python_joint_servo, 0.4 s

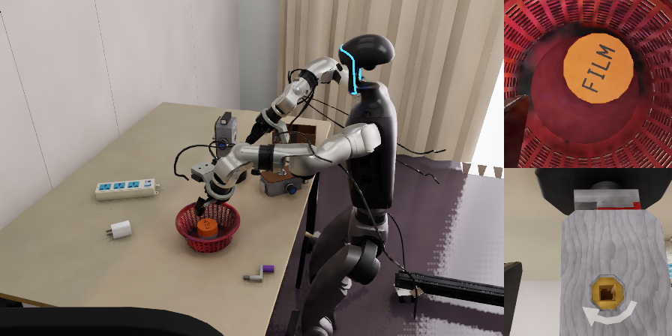R joints -110 -44 99 -5 -34 -10 54, 363 -10 146, 65 11 -75, -16 99 1, 81. L joints -76 74 -63 41 -45 46 -56, 338 331 106, 42 -19 -88, -40 -91 1, 73. Camera -97 1120 756, 32 -80 -51, -93 -37 0
right.servo_j([-1.920, -0.774, 1.734, -0.084, -0.585, -0.168, 0.945])
right.gripper.move(0.081)
left.servo_j([-1.329, 1.290, -1.105, 0.723, -0.786, 0.801, -0.986])
left.gripper.move(0.073)

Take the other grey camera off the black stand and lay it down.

right.servo_j([-1.931, -0.731, 1.741, -0.057, -0.620, -0.170, 0.945])
left.gripper.move(0.074)
